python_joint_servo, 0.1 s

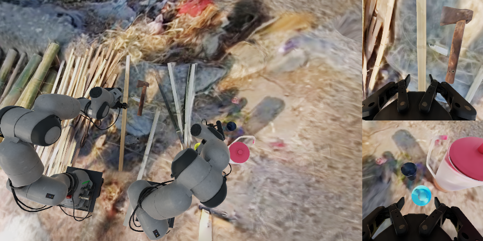R joints -51 36 15 -127 -105 155 129, 447 -567 162, 13 -47 -88, -94 -35 4, 89. L joints -8 36 -4 -129 -2 170 -18, 530 134 154, 8 -6 -99, 14 -99 8, 61. Camera 201 -361 1450, 23 4 -97, 17 -98 0
right.servo_j([-0.884, 0.630, 0.266, -2.214, -1.833, 2.697, 2.259])
right.gripper.move(0.089)
left.servo_j([-0.133, 0.622, -0.073, -2.257, -0.035, 2.962, -0.306])
left.gripper.move(0.061)

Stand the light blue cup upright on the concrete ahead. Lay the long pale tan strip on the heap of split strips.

right.servo_j([-0.878, 0.629, 0.264, -2.210, -1.862, 2.680, 2.287])
left.servo_j([-0.137, 0.623, -0.077, -2.247, -0.040, 2.957, -0.317])
left.gripper.move(0.060)
